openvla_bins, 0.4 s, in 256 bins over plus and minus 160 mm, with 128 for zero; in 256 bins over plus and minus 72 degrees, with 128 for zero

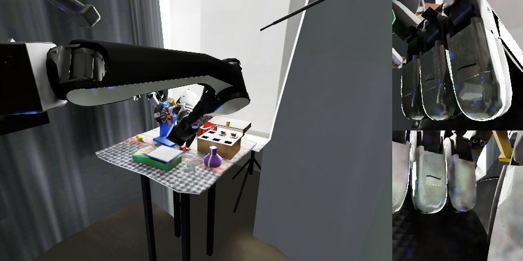R -90 -96 915, -79 -43 44, -60 69 -40, 11, tips 52 91 63, 57 58 69, 21 78 1, 33 77 -15, 45 76 -30. L -164 -117 1025, 47 77 -43, 71 -4 70, 12, tips 28 -99 67, 31 -62 74, 12 -85 1, 27 -83 -11, 43 -81 -24. Camera 416, 0 -93 -37

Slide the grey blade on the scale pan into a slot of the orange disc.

123 128 133 128 128 128 0 128 128 128 128 128 128 128 128 128 128 128 128 128 128 128 128 128 128 128 128 128 0 128 128 128 128 128 128 128 128 128 128 128 128 128 128 128
